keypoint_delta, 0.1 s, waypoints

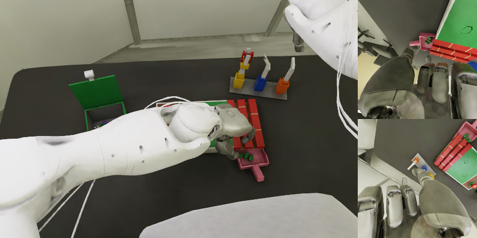R 320 537 495, 47 88 -10, -20 -1 -98, 27, tips -50 -72 197, -46 -106 197, -28 -73 100, -8 -77 94, 10 -85 84. L 158 667 255, 25 96 -12, 60 -6 80, 32, tips -51 72 195, -49 113 193, -28 77 99, -7 79 94, 11 86 83. Camera 766, 0 89 45, 100 0 0

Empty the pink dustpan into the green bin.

R500501501501500502498499494t500499500i500501500l500500500 L528518475502498512484506516t500501500i500499500
